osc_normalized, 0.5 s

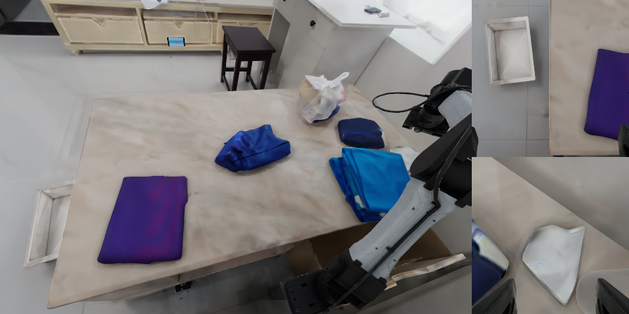R 333 -789 609, 14 -70 -70, -83 -47 31, 55. L 275 336 756, 47 0 -88, 2 -100 1, 98. Camera 55 -1 1011, 54 -24 -80, -25 -96 12

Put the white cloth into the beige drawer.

[0.100, -0.119, -0.277, 0.060, 0.084, 0.026, -0.15, 0.000, 0.000, 0.000, 0.000, 0.000, 0.000, -1.00]
